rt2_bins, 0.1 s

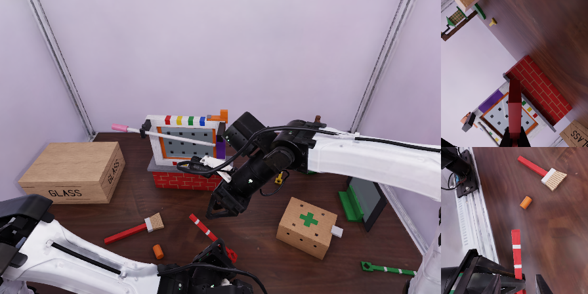R 182 7 204, -8 64 -77, 90 -28 -33, 33. L 145 -4 122, 93 -21 -31, -10 66 -74, 6. Camera -158 -20 663, 77 2 -64, 2 -100 -1

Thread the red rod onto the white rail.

0 135 129 131 138 120 128 161 130 125 131 113 130 129 255
